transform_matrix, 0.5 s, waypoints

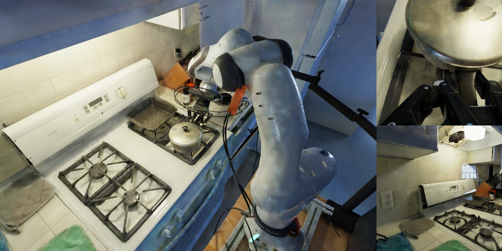R 486 -212 58, -14 67 -73, 98 20 0, 36. Camera 31 409 780, 46 -57 -68, -78 -63 0
matrix: -0.142 0.981 -0.135 0.486 0.715 0.196 0.671 -0.212 0.684 -0.002 -0.729 0.058; gripper: 0.036

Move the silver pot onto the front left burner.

matrix: -0.104 0.984 -0.146 0.490 0.590 0.179 0.787 -0.219 0.800 -0.004 -0.599 0.053
